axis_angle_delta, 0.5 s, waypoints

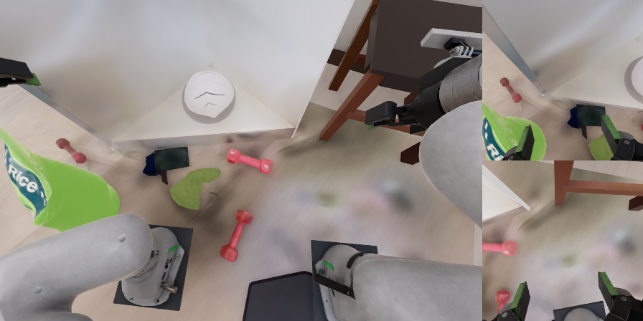R 316 -282 442, 30 -3 -95, -5 -100 2, 88. L 302 496 527, 56 24 -80, 42 -91 3, 88. Camera 63 7 824, 36 6 -93, 9 -100 -3

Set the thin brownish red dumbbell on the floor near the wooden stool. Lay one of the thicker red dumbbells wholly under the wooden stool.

right position: -5.0 9.6 -9.6; rotation: 0.07 0.96 -0.29 16.7
left position: -3.5 19.0 -0.1; rotation: 0.16 -0.11 0.98 31.8
